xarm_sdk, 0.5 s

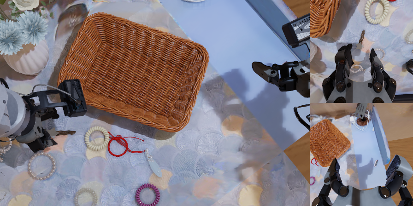R 463 -240 209, 82 12 -55, 14 -99 0, 121. L 496 222 47, 0 -21 -98, -100 0 0, 43. Camera 234 76 916, 28 -9 -96, -31 -95 0
right.set_servo_cartesian([463.0, -239.8, 209.2, -179.8, -56.4, 7.9])
right.set_gripper_position(850)
left.set_servo_cartesian([495.7, 221.8, 47.1, 179.9, -11.8, -90.0])
left.set_gripper_position(301)

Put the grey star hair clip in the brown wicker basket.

left.set_servo_cartesian([498.4, 219.9, 39.3, 179.9, -12.0, -89.7])
left.set_gripper_position(297)
